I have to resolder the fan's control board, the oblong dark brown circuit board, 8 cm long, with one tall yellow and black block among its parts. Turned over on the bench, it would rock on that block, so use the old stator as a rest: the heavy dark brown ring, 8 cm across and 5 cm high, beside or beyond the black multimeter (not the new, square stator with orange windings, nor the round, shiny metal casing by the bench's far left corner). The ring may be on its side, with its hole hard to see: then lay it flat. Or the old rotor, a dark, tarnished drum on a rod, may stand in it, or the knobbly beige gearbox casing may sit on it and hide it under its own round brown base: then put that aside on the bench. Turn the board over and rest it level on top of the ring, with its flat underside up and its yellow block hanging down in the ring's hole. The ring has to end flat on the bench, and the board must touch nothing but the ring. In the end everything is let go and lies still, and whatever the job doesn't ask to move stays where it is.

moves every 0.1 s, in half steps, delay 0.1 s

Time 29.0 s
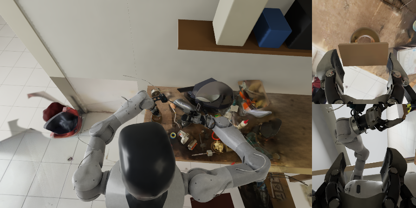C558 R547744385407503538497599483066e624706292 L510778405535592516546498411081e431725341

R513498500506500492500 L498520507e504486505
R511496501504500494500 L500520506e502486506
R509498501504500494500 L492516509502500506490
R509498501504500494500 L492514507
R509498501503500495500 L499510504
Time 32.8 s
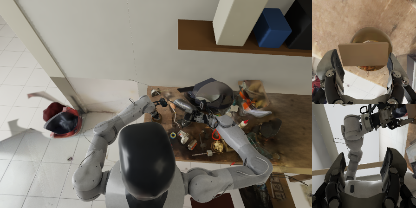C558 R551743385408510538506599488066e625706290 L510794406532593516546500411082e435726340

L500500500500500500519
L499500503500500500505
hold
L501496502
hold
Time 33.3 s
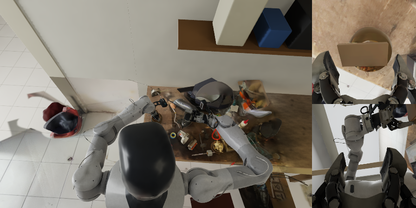C558 R551743385408510538506599488066e625706290 L510794405532593516546500411102e435726340

L498474501
L500450500
L496428501
L493418498
L487412498
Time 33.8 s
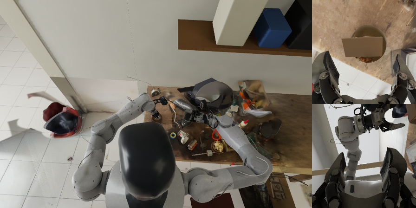C558 R551743385408510538506599488066e625706290 L509782405532593516546499411102e432722342

L488408496
L491442499
L498478501e491482505
Le497490503
L496502501
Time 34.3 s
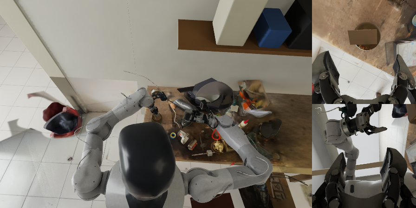C558 R551743385408510538506599488066e625706290 L507770404533593516546499411102e428717343

hold
hold
hold
hold
hold
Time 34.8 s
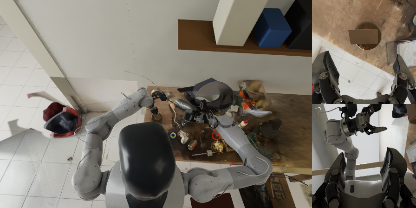C558 R551743385408510538506599488066e625706290 L507771404532593516546500411102e428717343

hold
hold
hold
hold
hold
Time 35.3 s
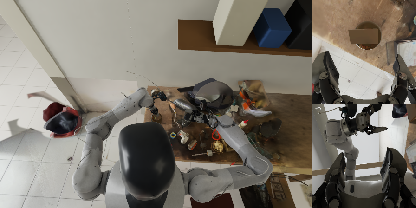C558 R551743385408510538506599488066e625706290 L507771404532593516546500411102e428717343

hold
hold
hold
hold
hold
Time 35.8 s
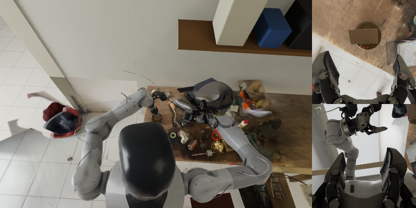C558 R551743385408510538506599488066e625706290 L507771404532593516546500411102e428717343

done
